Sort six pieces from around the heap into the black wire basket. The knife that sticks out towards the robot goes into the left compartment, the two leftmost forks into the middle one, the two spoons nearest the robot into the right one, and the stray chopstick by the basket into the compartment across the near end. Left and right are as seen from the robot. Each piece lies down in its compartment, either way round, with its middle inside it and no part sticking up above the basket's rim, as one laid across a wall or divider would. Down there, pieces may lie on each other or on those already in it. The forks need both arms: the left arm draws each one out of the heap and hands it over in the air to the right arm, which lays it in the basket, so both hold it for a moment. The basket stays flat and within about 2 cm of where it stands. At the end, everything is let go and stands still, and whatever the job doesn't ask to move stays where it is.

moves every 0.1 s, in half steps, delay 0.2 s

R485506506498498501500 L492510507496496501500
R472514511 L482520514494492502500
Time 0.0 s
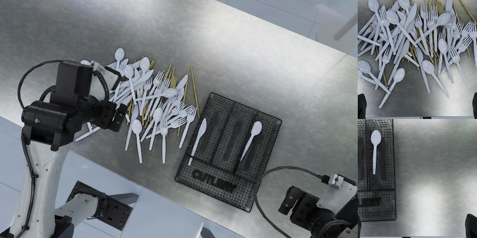C577 R573678244520590539590498457098 L451681301519591536590498457098

R442528522496492501493 L464540529489486504491
R423534528497492503493 L449558539483478507491
R397540538496490501489 L431580555476472509484
R383546546498492501492 L420594563472468511489
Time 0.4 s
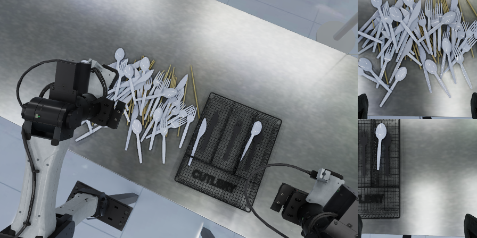C577 R565683247516592536593498464092 L447685304516593533593497462090

R372554552496494501488 L408602572469464510483
R373556554497496503492 L404606574469462508489
R376558557497500503488 L404606574470460505483
R376564561494500502491 L402600574470458505488
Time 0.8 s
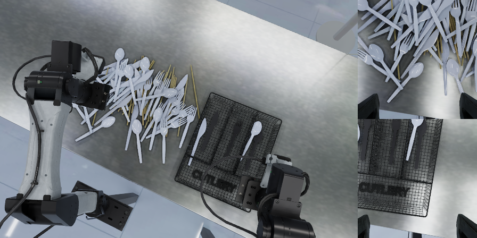C577 R542692254510594534598498478078 L434702315507598518598497480069

R372568563494498502488 L403592576474458504483
R368566564494498502492 L404590574473456502489
R368566564496496501488 L411590563474456499483
R366562565496494501491 L418590555474456499488
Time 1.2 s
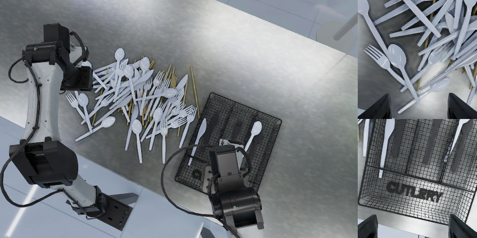C577 R519704262507596528599497487064 L418719328503600502600497502047

R362552571499492503488 L432580535475458497486
R359548572500492504492 L444568522477460496492
R357550568498490505488 L463548504481468496492
R357556562495488504491 L475532497484474498500
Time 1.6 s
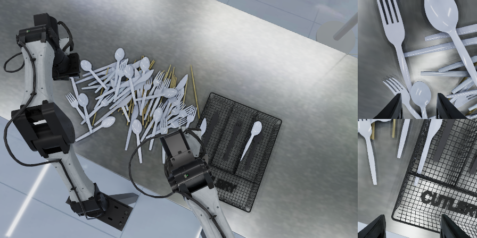C577 R497716271505597523600496496049 L406734340504600495597497522029

R365562555493488503488 L490516487486484497500
R373566547493486503492 L496508484489490498500
R397568534490486502489 L498506479489492498500
R417566524489486500493 L500506478490494497500
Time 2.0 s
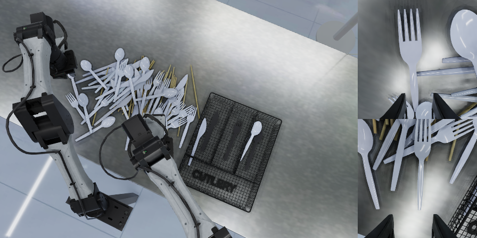C577 R474728282502598521600497505034 L403737342505600493595498530025

R444550511489488500494 L500506478490494497500
R461538504491490499500 L500506478490496497500
R480520493493492498500 L498506479490496497500
R490508491495494498500 L498506479490496497500
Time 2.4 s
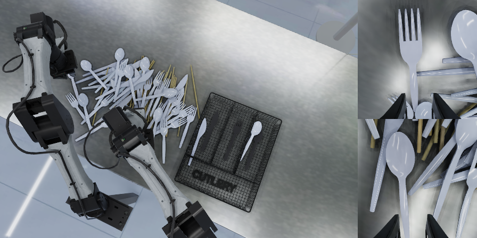C577 R463737287500598518599498510025 L403737342505600493595498531025

R494504490495496498500 L498504479490496497500
R494504490495496498500 L498506479490496497500
R494502490495496498500 L498504479490496497500
R496504489495496498500 L498506479490496497500
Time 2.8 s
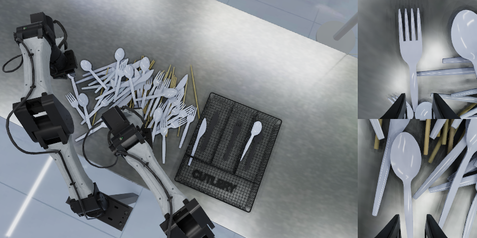C577 R462738287499598518599499511025 L403737342505600493595498531025

R496506489495496498500 L498504479490496497500
R496508489495496498500 L498504479490496497500
R496508489495496498500 L498504479490496497500
R496508489494496496500 L498504479490496497500
R498508488494496496500 L498506479490496497500
R498508488494496496500 L499504481490496497500
R498508488494496496500 L501504485492498497500
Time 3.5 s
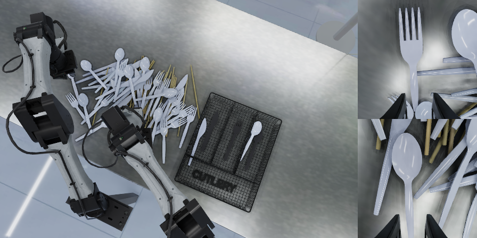C577 R462737287499598518599499511025 L403737341505600492595498532025

R496508489495496498500 L504506488493498498500
R496508489495496498500 L503506490495498498500
R496508489495496498500 L503506490495498498500
R498508488494496496500 L503506490
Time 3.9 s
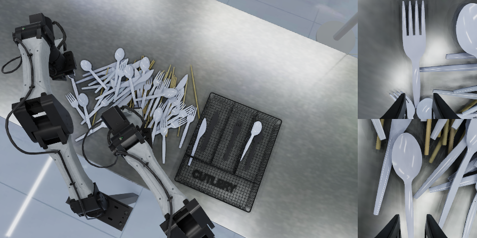C577 R462737287499598517599499511025 L403737341505599491595498532025

R498508488494496496500 L501506491
R498508488494496496500 L501506491495498498500
R496506489497496497500 L501506491
R496506491497496497500 L501506491
R496506491 L501506491
R499506492 L501506491
R499506492 L501506491
R499506492 L501506491
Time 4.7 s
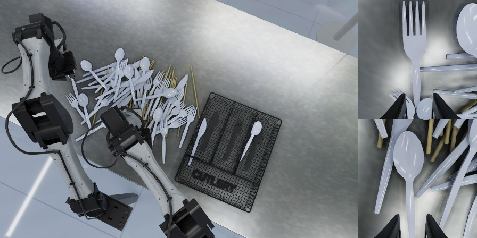C577 R462737287499598517599499512025 L402737340505599491595498533025

R499506492 L502506493
R500506494 L502506495
R500506496 L501504497
R501504497
hold
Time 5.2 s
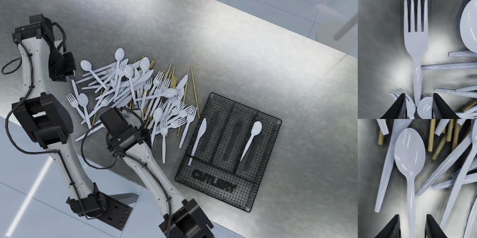C577 R462738286500599516599498513025 L402738339506599489594498533025

hold
hold
R497510499
R496520495
R495540491
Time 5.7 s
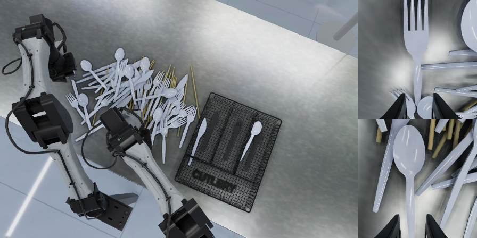C577 R462739286500599516599498513025 L403738339506599488594498533025

R495556487500502500500
R493554494
R493546503503504503500
R493538509506506504500
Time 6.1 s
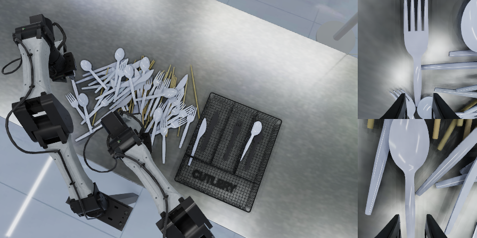C577 R462746282502599513599496515025 L402738339506599489594498533025

R495540508503506503500
R500532504503506501500
R500524504
R500524504
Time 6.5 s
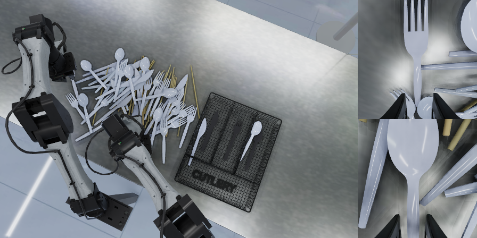C577 R461749283501599515599497514025 L402738339506599489594498533025

R500524504
R500524504501506502487
R500524504501506502487
R503524503500506500492
R506524500
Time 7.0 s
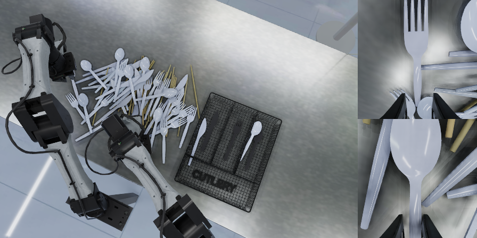C577 R460749284500599515599498515013 L402738339506599489594498533025

R507524502
R509524501
R509524501499506498495
R509524501499506498495
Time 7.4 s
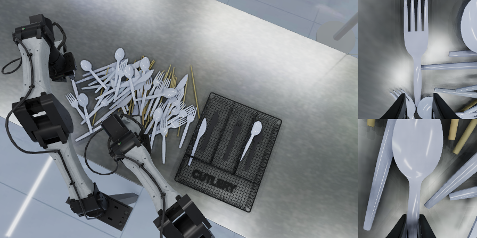C577 R460749284499599515599498515012 L402738339506599489594498533025

R509524501499506498500
R509524501499506498500
R509524501499506498500
R508508499499506498491
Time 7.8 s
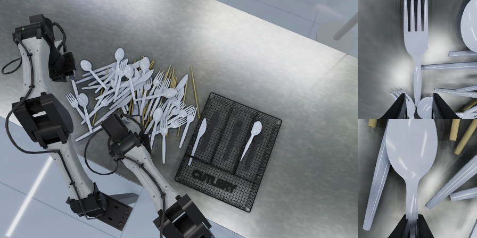C577 R460749284499599516599499515010 L402738339506599489594498533025

R509492501499506498491
R519456499499508498492
R525422499499508498492
R562390499502516499492
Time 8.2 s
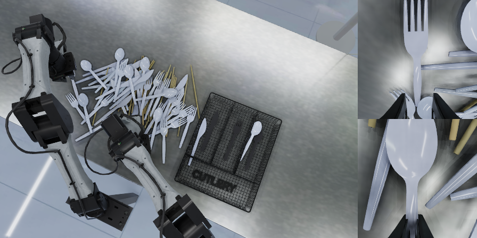C577 R460749283499599515599498514010 L403738339506599489594498533025

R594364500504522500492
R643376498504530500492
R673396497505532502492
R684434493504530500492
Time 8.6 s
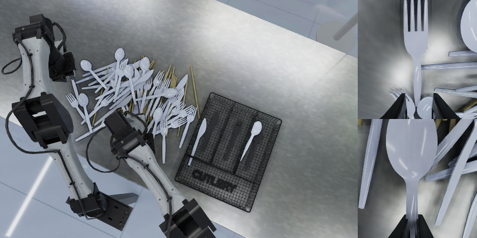C577 R470737283501599514600498507010 L403738339506599489594498533025

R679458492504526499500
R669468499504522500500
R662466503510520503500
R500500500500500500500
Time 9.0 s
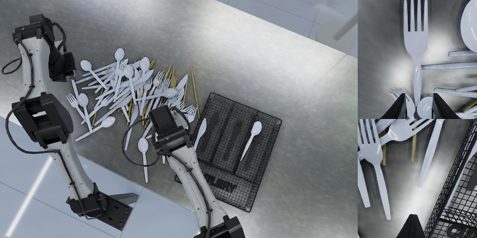C577 R501732281506599510599495488000 L403738339506599489594498533025

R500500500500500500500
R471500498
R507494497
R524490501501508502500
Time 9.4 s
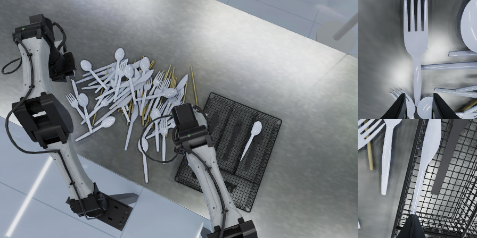C577 R505733282506599510599495488000 L403738339506599489594498533025

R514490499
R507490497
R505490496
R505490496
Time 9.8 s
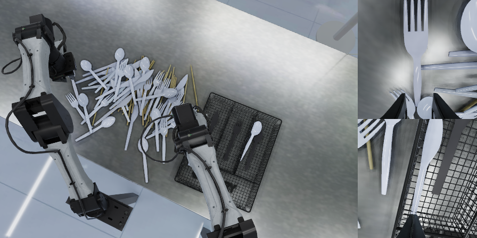C577 R507733282507599510599495485000 L403738339506599489594498533025

R493488492503500501514
R478486487504498500506
R453482478507494502505
R426476471509490501500
R397466463512484504506
R382458460517484504506
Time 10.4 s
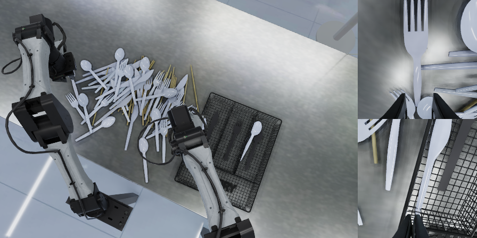C577 R499734278507599509599494492006 L403738339506599489594498533025

R378466462517482506510
R379476465517482506508
R401492476514486508509
R420510488509488507505
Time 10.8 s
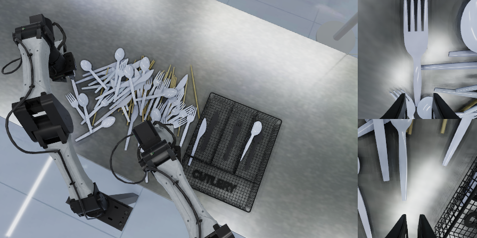C577 R480734270505599512600495505017 L403738339506599489594498533025

R447518501507492506505
R464520506504496505500
R478506509504498505500
R486494508505500507500
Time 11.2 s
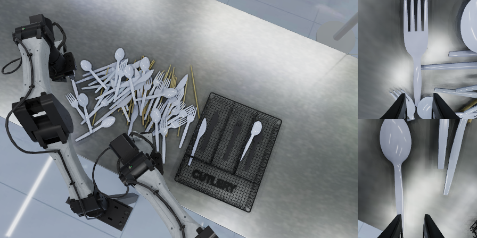C577 R471738267503599514599496513023 L403738339506599489594498533025

R491490505504502505500
R493490505
R494490502
R494490502
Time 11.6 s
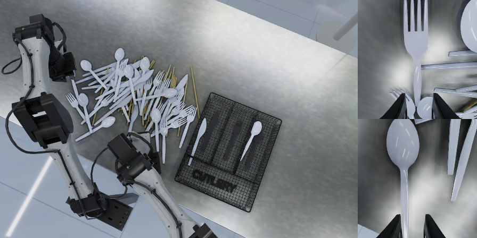C577 R469738268502599515599496513023 L403738339506599489594498533025

R494490502
R494490502
R494490502
R494490502
R496490501
R497490503
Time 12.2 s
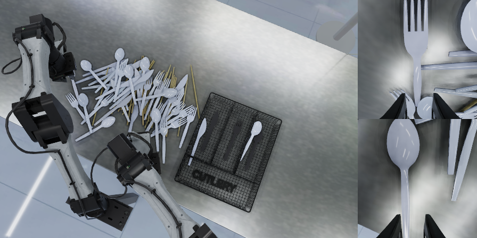C577 R469738268502599515599496512023 L403738339506599489594498533025

R497490503
R497490503
R497490503
R497490503
R497490503
R497490503
R497490503
R497492503
R499492503
R500494500
R500494500
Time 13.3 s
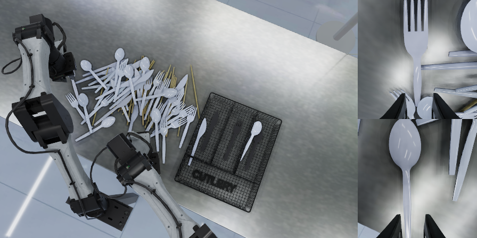C577 R469738268501599515599497512023 L403738339506599489594498533025

R500494500
R500494500
R495506504
R492518507
R486538514
R482558515
R487570511
R491572505
R497564499
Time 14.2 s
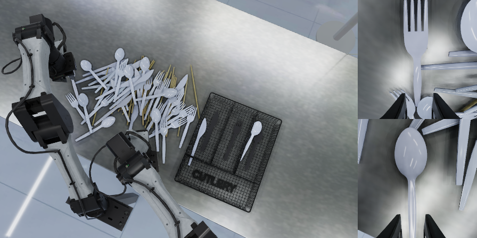C577 R466742271500599517599498512023 L403738339506599489594498533025

R502562495
R505554492
R506546489494500496500
R508536488494500496500
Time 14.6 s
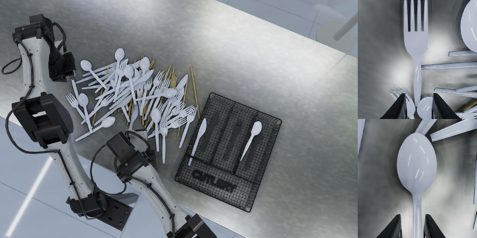C577 R465747272498598518599499512023 L403738339506599489594498533025

R510532487494500496500
R509532486493500494488
R511530485493500494488
R512530487493500494493
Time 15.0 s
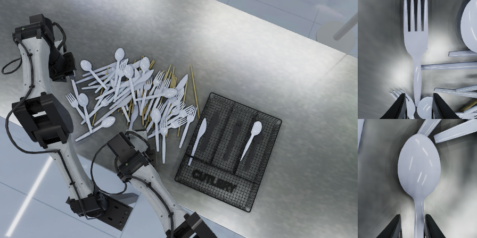C577 R465748272498598519599500512019 L403738339506599489594498533025

R512530487493500494500
R511530485493500494500
R511530485493500494500
R511530485493500494495
R511530485493500494495
R511530485493500494500
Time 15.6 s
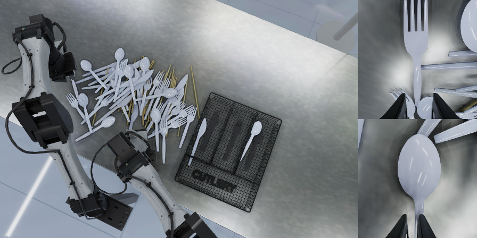C577 R465748272497598519599500511009 L403738339506599489594498533025

R510526487493500494500
R509524490494500496500
R509524490496500495500
R509508490496500495496
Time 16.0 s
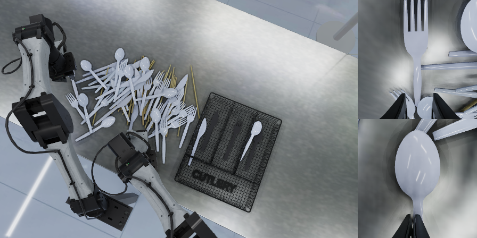C577 R465748272498598518599500511005 L403738339506599489594498533025

R508492488494500496500
R515458490494500496500
R521424492494502496500
R556390500497510497500
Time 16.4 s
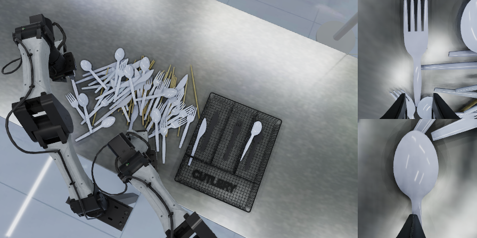C577 R466748271499598518599499511000 L403738339506599489594498533025

R585364510501518502500
R631378516503524501500
R661400523503526501500
R673436519502524499500
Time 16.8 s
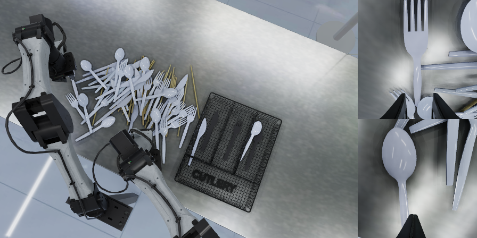C577 R478733273501599516600499501000 L403738339506599489594498533025

R675468509497520499500
R669478509497516499500
R662474514502514499500
R662470519504512500500
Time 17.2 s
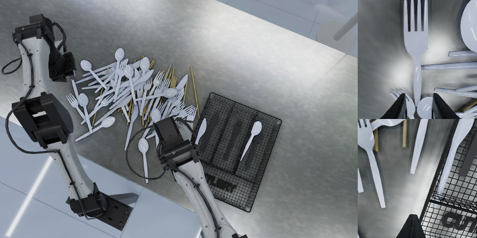C577 R503730276504599514599498485000 L403738339506599489594498533025

R659468518504512500500
R660470519504512500500
R660470519504512500500
R654468522504510500500
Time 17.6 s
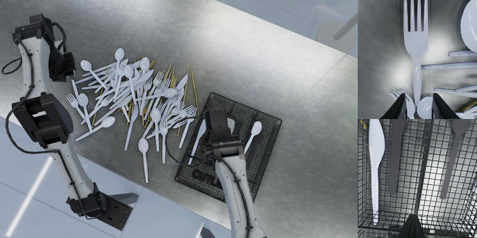C577 R535729280506599513595498470000 L403738339506599489594498533025

R649474526504510500500
R622502521502506499500
R596524514498502501500
R555530509
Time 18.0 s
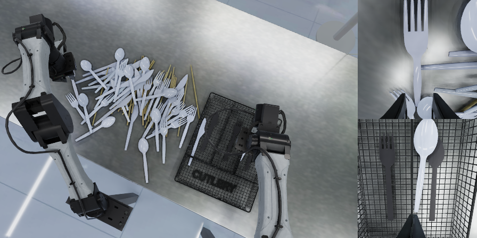C577 R557726284508599514591499459000 L403738339506599489594498533025

R527526513503494501500
R510508515508494499500
R506500510506494500500
R506498504504496500500
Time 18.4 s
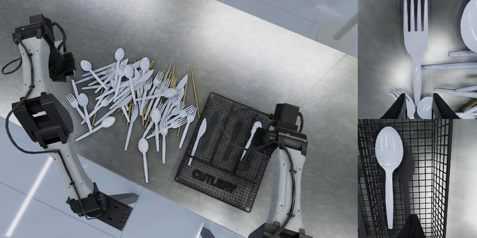C577 R563732284507599512591498458000 L403738339506599489594498533025

R506494504
R505494502
R504494500
R504494500
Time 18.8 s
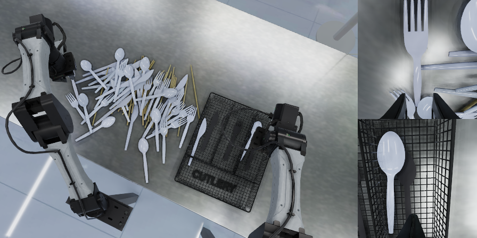C577 R563733284507599513591499459000 L403738339506599489594498533025

R504494500
R504494500
R504494500
R504494500
R503494501
R503494501
R503494501
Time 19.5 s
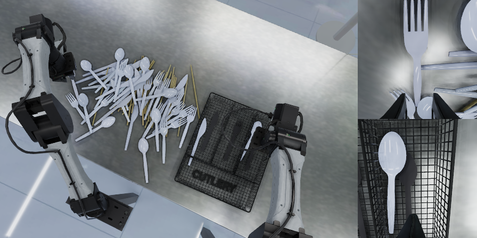C577 R563733285507599513592499460000 L403738339506599489594498533025

R503494501
R503494501
R503494501
R503496501
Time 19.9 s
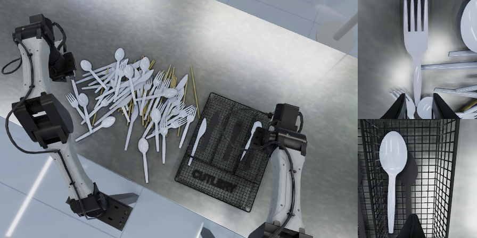C577 R564733284507599513592499460000 L403738339506599489594498533025

R502496499
R501496502
R500496500
R500496500
R500496500
R500496500
R500496500
R484494498500498500514
R470494495500496500505
R438492485498490501500
R410492477498488501500
R375488471496484501507
R356488466494484502507
